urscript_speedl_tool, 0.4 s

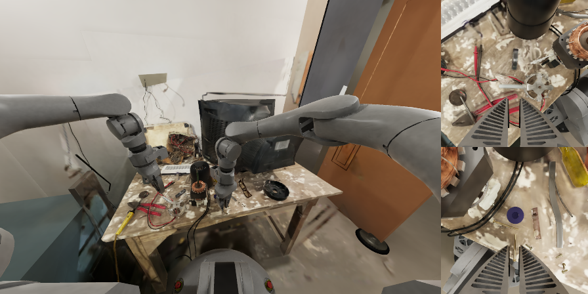R 20 558 435, -2 100 2, 78 0 62, 17. L -287 462 451, 7 99 12, 85 0 -52, 19. Base. Camera 589, 0 45 89, 100 -1 0

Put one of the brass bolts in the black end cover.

speedl(in_tool([0.006, 0.010, 0.012, -0.02, 0.02, 0.00]), a=5) # right
rq_move(219) # right
speedl(in_tool([0.000, 0.000, 0.000, 0.00, 0.00, 0.00]), a=5) # left
rq_move(214) # left
set_base([0.000, 0.000, 0.000])
